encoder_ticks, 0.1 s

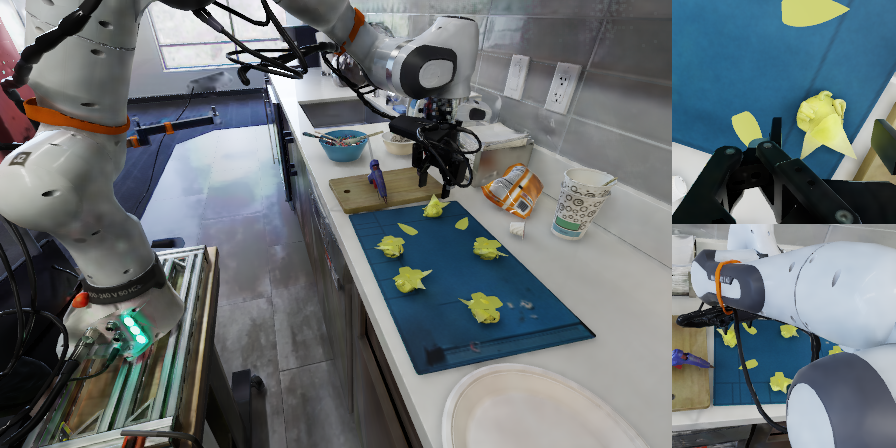R joints 2 26 7 -99 -5 127 -9, 656 93 80, 0 0 -100, -33 94 0, 69. Camera 289 -535 451, 17 82 -55, 97 -22 -4
2068,2349,2131,916,1995,3489,1945,69

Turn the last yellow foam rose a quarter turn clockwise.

2067,2384,2139,953,1995,3483,1911,68
